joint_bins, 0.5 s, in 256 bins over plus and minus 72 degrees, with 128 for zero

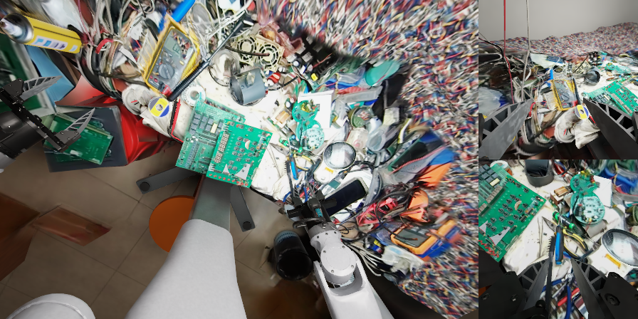R joints 40 18 -96 -125 42 25 -2, 223 -218 87, 38 33 -87, 66 -75 0, 33. L joints 14 41 26 -121 -60 -4 -27, 251 386 258, 73 -34 -59, -41 -91 1, 83. Camera 414 100 770, -27 -15 -95, 42 -91 2

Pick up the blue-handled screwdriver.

151 143 107 142 115 131 135 98 128 128 128 128 128 128 128 255
